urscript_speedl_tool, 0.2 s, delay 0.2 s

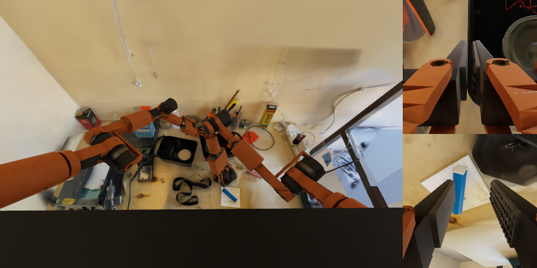R 108 800 266, 27 92 -28, 60 7 80, 34. L 32 816 534, 66 74 13, 20 -1 -98, 4. Base. Camera 871, 0 83 55, 100 0 0

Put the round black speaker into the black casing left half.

speedl(in_tool([0.018, 0.038, -0.041, 0.01, 0.24, -0.24]), a=5) # right
rq_move(131) # right
speedl(in_tool([0.000, 0.000, 0.000, 0.00, 0.00, 0.00]), a=5) # left
rq_move(255) # left
set_base([0.000, 0.000, 0.00])
